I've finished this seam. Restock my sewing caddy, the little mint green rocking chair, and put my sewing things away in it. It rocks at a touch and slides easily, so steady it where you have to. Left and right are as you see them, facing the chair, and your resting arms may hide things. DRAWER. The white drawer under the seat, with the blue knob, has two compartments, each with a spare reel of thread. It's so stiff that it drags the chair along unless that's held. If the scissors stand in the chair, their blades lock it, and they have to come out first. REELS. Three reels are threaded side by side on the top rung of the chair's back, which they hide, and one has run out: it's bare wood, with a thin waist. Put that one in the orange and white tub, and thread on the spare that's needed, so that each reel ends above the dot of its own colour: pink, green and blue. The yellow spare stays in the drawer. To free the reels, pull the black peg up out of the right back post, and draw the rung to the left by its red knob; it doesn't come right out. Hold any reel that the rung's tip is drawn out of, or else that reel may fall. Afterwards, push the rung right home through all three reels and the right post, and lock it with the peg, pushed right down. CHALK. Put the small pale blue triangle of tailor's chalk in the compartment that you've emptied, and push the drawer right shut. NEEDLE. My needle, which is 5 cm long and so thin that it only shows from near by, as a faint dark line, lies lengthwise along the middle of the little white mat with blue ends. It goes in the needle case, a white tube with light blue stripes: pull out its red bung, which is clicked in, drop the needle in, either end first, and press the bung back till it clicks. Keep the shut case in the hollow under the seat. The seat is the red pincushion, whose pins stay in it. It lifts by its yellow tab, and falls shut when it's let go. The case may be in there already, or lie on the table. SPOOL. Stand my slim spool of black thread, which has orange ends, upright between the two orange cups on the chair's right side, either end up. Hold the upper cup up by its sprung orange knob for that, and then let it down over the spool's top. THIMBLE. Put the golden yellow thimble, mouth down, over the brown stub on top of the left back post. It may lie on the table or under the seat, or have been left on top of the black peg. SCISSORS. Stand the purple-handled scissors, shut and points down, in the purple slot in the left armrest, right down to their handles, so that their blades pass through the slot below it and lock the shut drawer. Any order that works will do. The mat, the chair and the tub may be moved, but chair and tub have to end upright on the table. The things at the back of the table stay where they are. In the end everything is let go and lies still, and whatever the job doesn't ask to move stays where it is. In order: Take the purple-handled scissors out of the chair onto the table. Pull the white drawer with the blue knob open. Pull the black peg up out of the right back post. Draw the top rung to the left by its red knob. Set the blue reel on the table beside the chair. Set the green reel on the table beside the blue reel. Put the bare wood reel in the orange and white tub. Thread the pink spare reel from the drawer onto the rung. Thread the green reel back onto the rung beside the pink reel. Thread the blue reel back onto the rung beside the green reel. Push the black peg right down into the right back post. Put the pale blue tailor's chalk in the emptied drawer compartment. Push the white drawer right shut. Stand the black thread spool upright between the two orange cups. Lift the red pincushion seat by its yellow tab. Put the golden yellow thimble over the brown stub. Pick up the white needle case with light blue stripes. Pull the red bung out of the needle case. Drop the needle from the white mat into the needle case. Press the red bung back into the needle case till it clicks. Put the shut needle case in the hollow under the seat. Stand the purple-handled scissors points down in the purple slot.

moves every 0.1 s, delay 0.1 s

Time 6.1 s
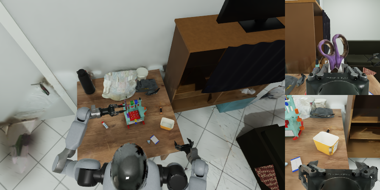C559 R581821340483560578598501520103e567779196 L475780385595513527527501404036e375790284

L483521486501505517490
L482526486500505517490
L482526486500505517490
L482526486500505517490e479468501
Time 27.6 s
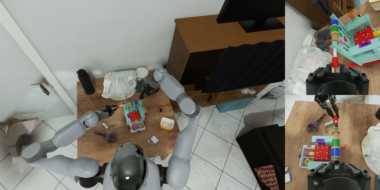C559 R500789413451586486474500596013e573703345 L454801401546559567523565427019e353743290

R500502499
hold
hold
hold
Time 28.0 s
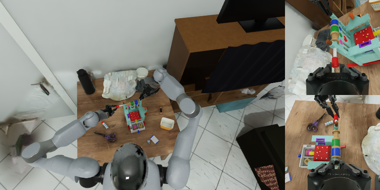C559 R500790413451586486473500596013e573703345 L454801401546559567523565427019e353743290

hold
R500500500500500500535
R500500500500500500535
R500500500500500500529
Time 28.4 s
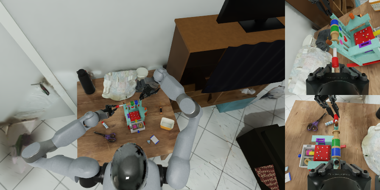C559 R500790413451586486473500596017e573703345 L454801401546559567523565427019e353743290

R500500500500500500511
hold
hold
hold
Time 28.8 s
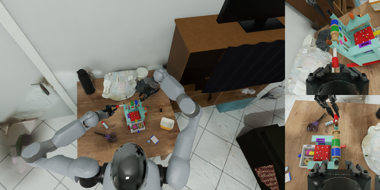C559 R500790413451586486473500596046e573703345 L454801401546559567523565427019e353743290

hold
R491506497500500499500
R485511495
R486511493
R490510495
R491509498500500499500
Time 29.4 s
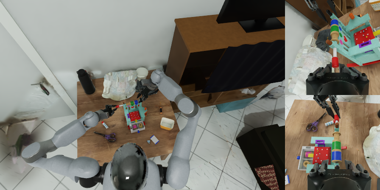C559 R496793411452587486473501596046e571704346 L454801401546559567523565427019e353743290

R491510497
R494507498e499508503
R497506499e502509502
R495503498
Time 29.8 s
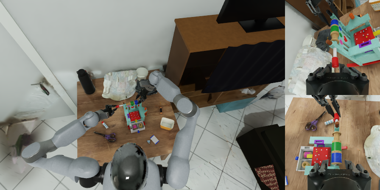C559 R493797411453587486473501596046e570706347 L454801401546559567523565427019e353743290

R495504498
R496504499
R496505499
R496505499
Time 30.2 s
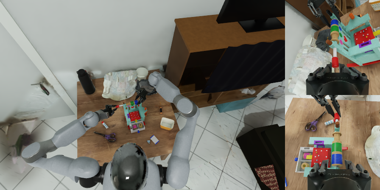C559 R492799410453587486473501596046e571707347 L454801401546559567523565427019e353743290

R497503499500500500460
R498501500500500500460e501505501
R499499501500500500465e501505501
R498499500499500500472
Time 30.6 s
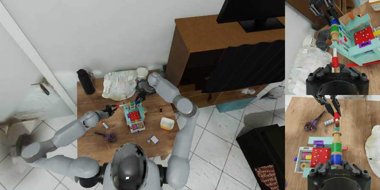C559 R492800410453587486473501596030e571708347 L454801401546559567523565427019e353743290

R499499500499500500472
R499499500500500500472
hold
hold
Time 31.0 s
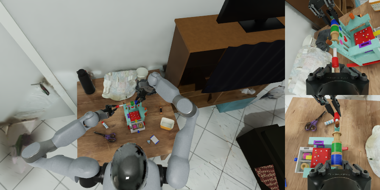C559 R492800410453587486473501596030e571709348 L454801401546559567523565427019e353742290

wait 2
L492500498
L486500496
L485500496
L491500498
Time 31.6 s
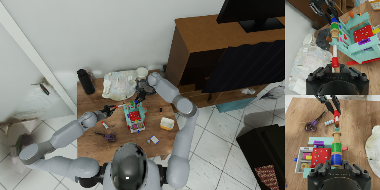C559 R491800410453587486473501596030e571709348 L450801400546559567523565427019e352740287

L493500498
L492500498
L492500498
L494500498
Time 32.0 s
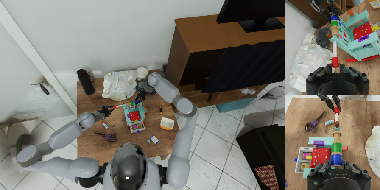C559 R491800410453587486473501596030e571709348 L447801399546559567523565427019e351738284

L494500498
Re503505500 L494500498
Re503506500 L494500498
L496500499
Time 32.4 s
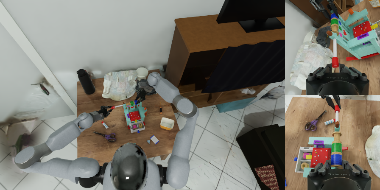C559 R491799410453587486473501596030e571709348 L445801398546559567523565427019e350736282

hold
hold
hold
hold
hold
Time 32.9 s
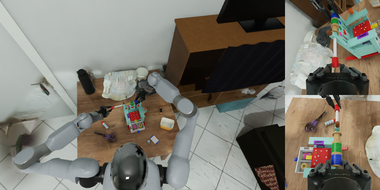C559 R491800410453587486473501596030e572710348 L444801398546559567523565427019e350736282

hold
hold
R502484498
R504468495
R510469487
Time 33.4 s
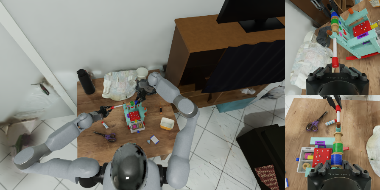C559 R492797409453587485473502596030e573709347 L444801398546559567523565427019e350735282

R516482478
R521496474
R523502476e532498484
R526510480e530504485
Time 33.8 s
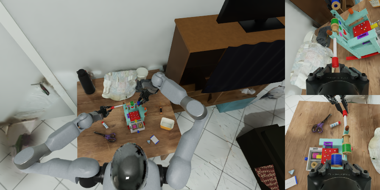C559 R499790401453587486473501596030e583703341 L444801398546559567523565427019e350735282

R526514483
R527518483
R529519484
R529518484
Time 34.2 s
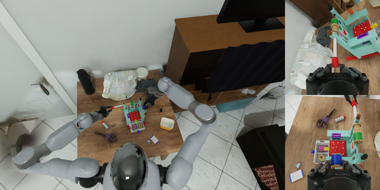C559 R510795395453587486473501596030e594705335 L444801398546559567523565427019e350735282

R528518484
R527519486
R525520488e520513487
R522521491e517515490
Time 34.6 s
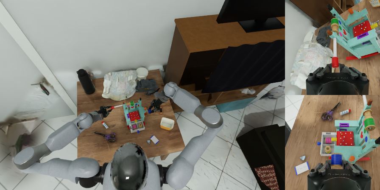C559 R519801390453587486473501596030e601707331 L444801398546559567523565427019e350735282

R517520493500500500490
R514520499
R513522501
R511525506
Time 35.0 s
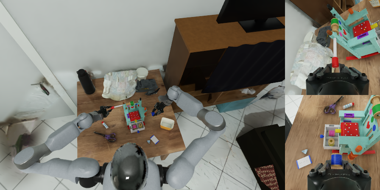C559 R527810388453587486473501596030e606712328 L444801398546559567523565427019e350735282

R508525510
R504526514
R501526516e492520511
R499528520501500499490e489523514
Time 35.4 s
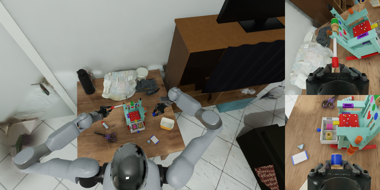C559 R529819391453587486473501596030e604716331 L444801398546559567523565427019e350735282

R495527522
R493527524
R494527525
R494527525
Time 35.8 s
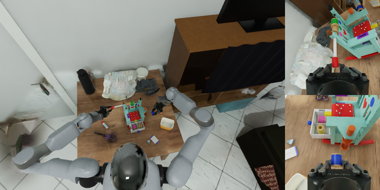C559 R528831400454588486472500596030e597726338 L444801398546559567523565427019e350735282

R494526524
R496517516
R497514513e490516505
R498514513e489517505
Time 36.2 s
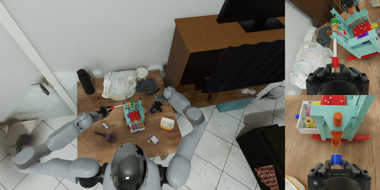C559 R525840407454588486472500596030e588734343 L444801398546559567523565427019e350735282

R496516512
R498512509
R499509506
R500509503
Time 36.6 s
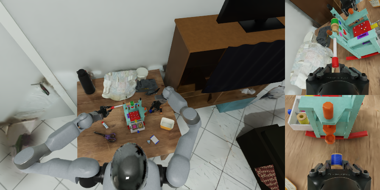C559 R524845411454588486473500596030e584739345 L444801398546559567523565427019e350735282

R500509501
R500507502
R500506502
R500506502
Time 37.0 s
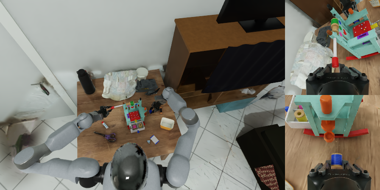C559 R524848411454588486473500596030e582741345 L444801398546559567523565427019e350735282

R500507501
R501506501
R501504501501500500518
R501502502501500500518
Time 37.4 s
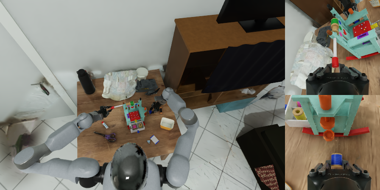C559 R524850411454588487473500596030e581743346 L444801398546559567523565427019e350735282

R501501500500500500515
R501501500500500499505
hold
hold
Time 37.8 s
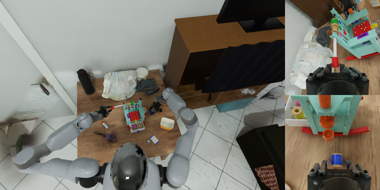C559 R524851411454588487473500596046e582742346 L444801398546559567523565427019e350735282

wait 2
R499480500
R498461499
R493446500
R487444499
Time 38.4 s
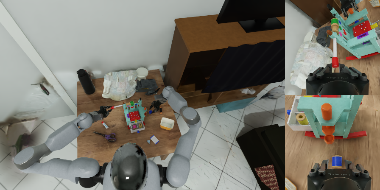C559 R524841411455588487473500596046e584737345 L444801398546559567523565427019e350735282

R484443497e512477494
R485443497500500502500e511479494
R485443498
R486444498
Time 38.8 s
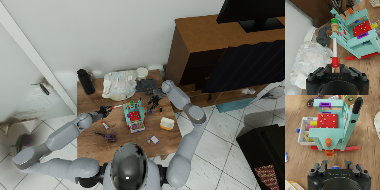C559 R520822410454588487473501596046e589728343 L444801398546559567523565427019e350735282

R486444498
R486444498
R486444498
R485444498500499501500
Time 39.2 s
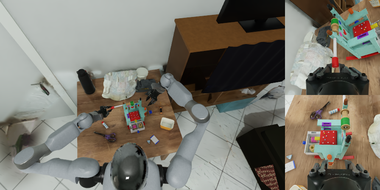C559 R514798409454588487474501596046e589716341 L444801398546559567523565427019e350735282

R483450498
R482456500
R481473500
R480486501500501501500
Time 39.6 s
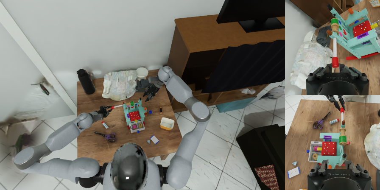C559 R508780408453587486473501596046e586709341 L444801398546559567523565427019e350735282

R480500500
R479506501
R477515500
R476521500e485503508
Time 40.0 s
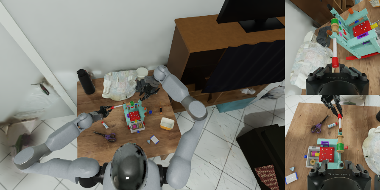C559 R500780408453587487473500596046e582708343 L444801398546559567523565427019e350735282

R475524500e484505508
R479525501
R486515500
R489514499
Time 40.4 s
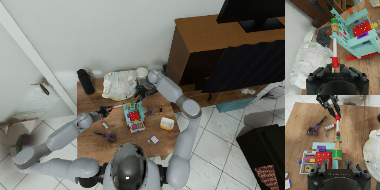C559 R491788408453587487473500596046e576710346 L444801398546559567523565427019e350735282

R489514501
R488516499
R492511499
R495509499
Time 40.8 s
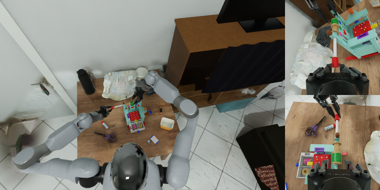C559 R486793408453587486473500596046e573713348 L444801398546559567523565427019e350735282

R496509499
R496510498
R497508498
R497507498
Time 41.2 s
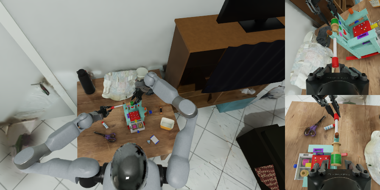C559 R484796408452587487473500596046e572714348 L444801398546559567523565427019e350735282

R497507498
R497508498
R497507498
R499505499500500500460
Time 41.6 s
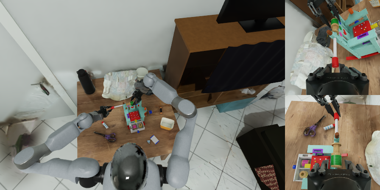C559 R483798408452587487473500596046e572715349 L444801398546559567523565427019e350735282

R500503499500500500460
R501502499499500500466
R501501499499500500472
R500501499500500500472
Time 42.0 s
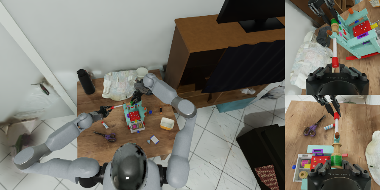C559 R483799407453587487473500596030e572716349 L444801398546559567523565427019e350735282

R500501500500500500472
hold
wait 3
L492500497
L485500495
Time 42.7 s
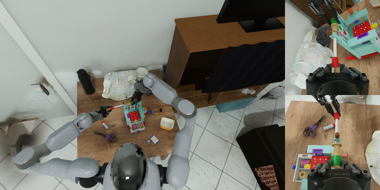C559 R483799407452587487473500596030e572716349 L444801398546559567523565427019e350735282

L486500497
L489500498
L489500498
L490500498
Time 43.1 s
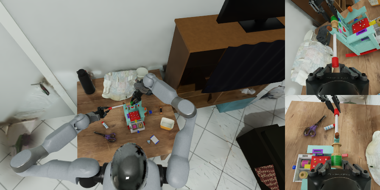C559 R483799407452587486473500596030e572716349 L439801396546559567523565427019e350732277

L492500498
L492500499
L494501499
R502499501 L497501500
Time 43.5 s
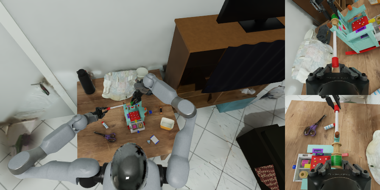C559 R483800407453587486473501596030e572716349 L436800395546559567523565427019e349730275

R504499501
R505499502
R503498501
R501498500
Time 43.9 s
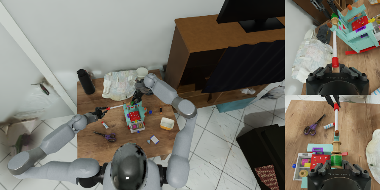C559 R484800408453587486473501596030e572716349 L436800395546559567523565427019e349729274

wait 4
R503483497
R505468495
R510470487
R513483477
